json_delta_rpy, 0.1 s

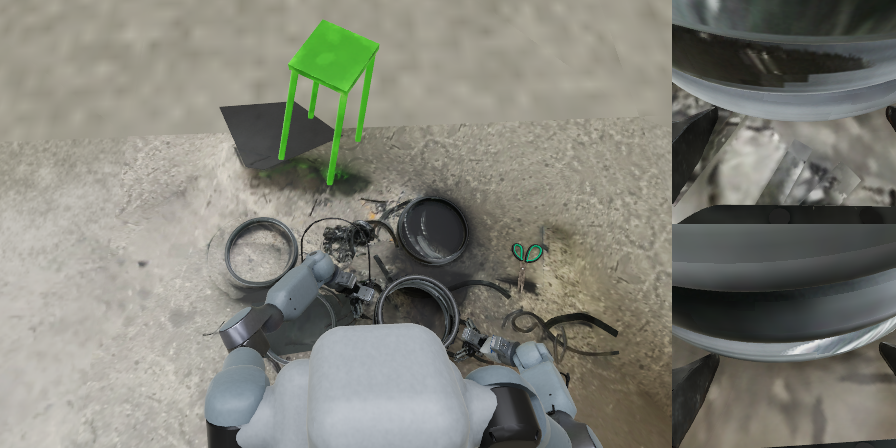R 186 -310 2, 32 66 -68, 90 -44 0, 101. L 291 -91 3, -32 -66 -68, -90 44 0, 101. Camera 55 38 1460, 35 0 -94, -4 -100 -2

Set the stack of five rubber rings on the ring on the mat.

{"right": {"position": {"x": 2.8, "y": 3.8, "z": 1.0}, "rotation": {"roll": 0.9, "pitch": -0.6, "yaw": 0.0}}, "left": {"position": {"x": -1.8, "y": -5.0, "z": 1.7}, "rotation": {"roll": -1.2, "pitch": 0.5, "yaw": 0.1}}}
